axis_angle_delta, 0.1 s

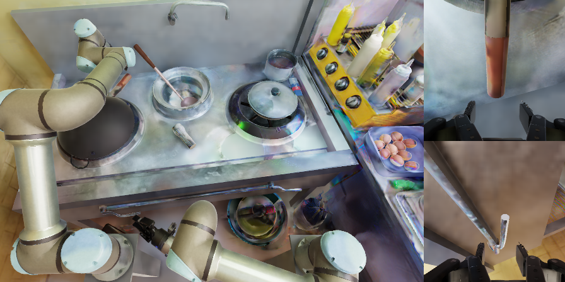R 153 344 -117, 51 86 -1, -35 20 -91, 44. L 884 493 121, 37 -7 -93, 21 98 1, 60. Camera -86 13 944, 53 0 -85, 0 -100 1

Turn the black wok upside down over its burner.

done
